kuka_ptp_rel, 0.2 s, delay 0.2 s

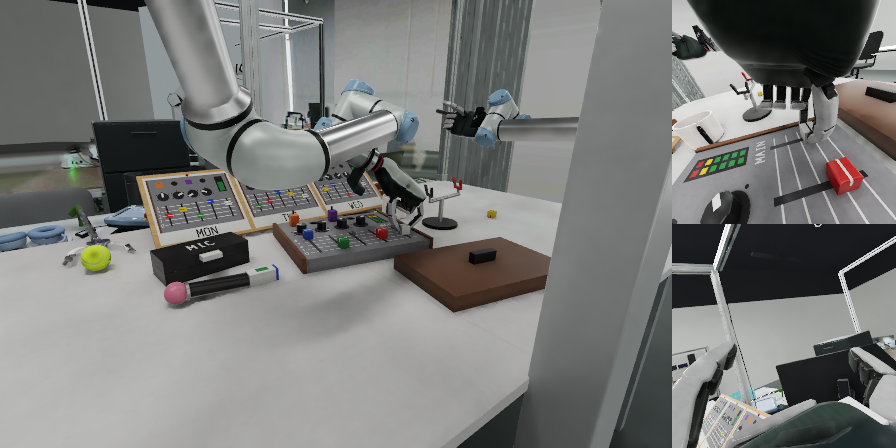R joints 85 -81 83 -190 -81 5, 771 -800 395, 59 71 37, 80 -53 -27, 94, tips 37 78 213, 34 190 206, 11 102 144, -14 105 142, -31 108 141. L joints -26 -163 -70 31 132 147, 360 -184 59, 0 0 -100, -20 -98 0, 28, tips -29 98 211, -31 140 212, -14 98 148, 10 103 143, 26 109 141. Camera -361 557 398, 78 -54 -31, -57 -82 0

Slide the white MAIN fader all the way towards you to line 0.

L: PTP_REL {A1 0.42, A2 0.46, A3 -1.03, A4 0.69, A5 -0.40, A6 0.19}
L: GRIP(17.7)
